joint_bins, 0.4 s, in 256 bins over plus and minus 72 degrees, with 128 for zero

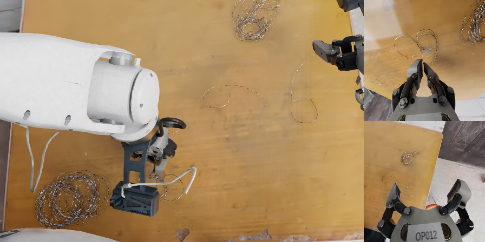R joints -94 -78 116 -118 -61 -30 72, 454 -346 173, 77 20 -60, 26 -97 1, 126. L joints -6 -100 49 -81 103 -33 26, 318 -10 47, -10 1 -99, 24 97 -1, 1. Camera 76 -198 851, 35 16 -92, -3 -98 -19

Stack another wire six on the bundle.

128 128 128 128 128 128 128 255 128 129 135 128 138 139 132 0
